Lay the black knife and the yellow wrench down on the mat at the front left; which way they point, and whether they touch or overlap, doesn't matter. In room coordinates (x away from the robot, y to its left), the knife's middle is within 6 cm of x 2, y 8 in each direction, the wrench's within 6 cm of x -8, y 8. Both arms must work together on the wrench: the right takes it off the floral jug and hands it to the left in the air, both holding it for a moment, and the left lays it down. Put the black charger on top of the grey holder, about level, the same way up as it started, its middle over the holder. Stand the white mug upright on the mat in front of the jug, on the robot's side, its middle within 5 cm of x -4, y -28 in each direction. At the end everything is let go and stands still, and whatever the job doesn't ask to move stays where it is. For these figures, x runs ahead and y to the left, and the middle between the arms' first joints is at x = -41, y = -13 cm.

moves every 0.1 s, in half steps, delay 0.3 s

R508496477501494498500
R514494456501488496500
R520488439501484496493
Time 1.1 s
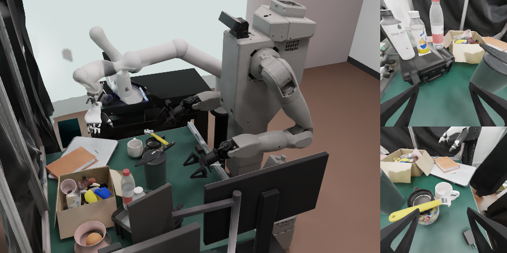C535 R453799694414539466462499593089e603783747 L494793580412535467465500594089e641783642

R518484439503484497494
R516484440505486498493
R516484438505484498500
R517486436504484495493
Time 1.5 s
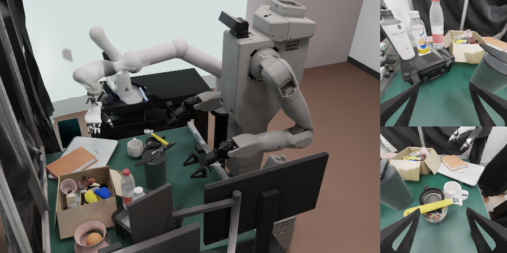C535 R458798685419542458454500589083e602783747 L494793580412535467465500594089e641783642

R516488438504484495495
R516488438503484497493
R517490436505484498500
R517494436505484498492
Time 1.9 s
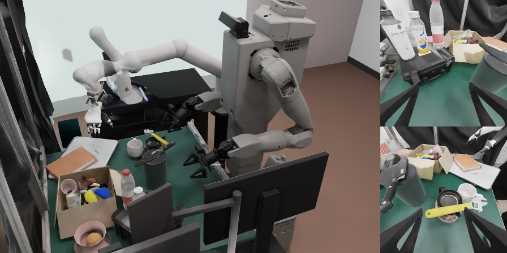C535 R463795670427546449444501583074e598785747 L494793580412535467465500594089e641783642

R518496432505482498494
R516498438505484498500
R507500464504490499500
R504504472504492499493
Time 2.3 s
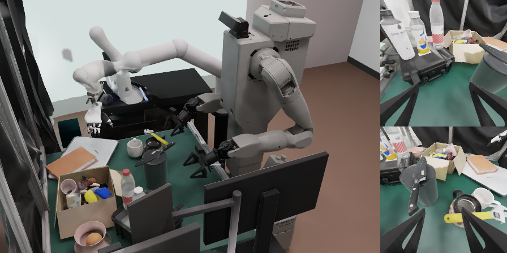C535 R468793656434548441434501575065e593787746 L494793580412535467465500594089e641783642

R507506469504492499493
R505506470505492498500
R506504472503492499500
R501502481
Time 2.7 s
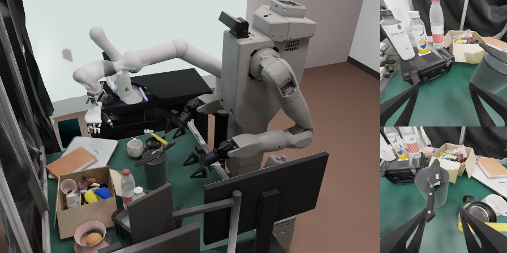C535 R470793650438549439430501571057e589788745 L494793580412535467465500594089e641783642

R501504485504496499500
R503506486
R500504487503496499500
R498504489
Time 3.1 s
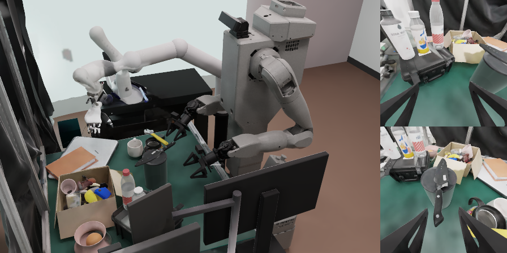C535 R472793645441550436427502568057e587789744 L494793580412535467465500594089e641783642

R501504485503496499500
R501504492
R497504497
R497504501
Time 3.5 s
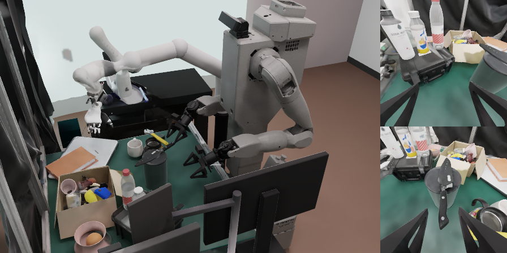C535 R472793641444551435425502566057e585790744 L494793580412535467465500594089e641783642

R497506501
R497504503
R497504503
R497504501
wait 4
